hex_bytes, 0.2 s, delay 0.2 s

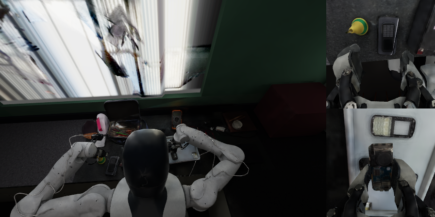R 39 1049 486, -34 94 -5, -27 -4 96, 35. L -433 951 409, 1 95 31, 100 0 -4, 63. Camera 1145, -1 76 65, 100 1 0

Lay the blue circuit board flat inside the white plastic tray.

5A08787817CA800868FFF80080080080080080078E
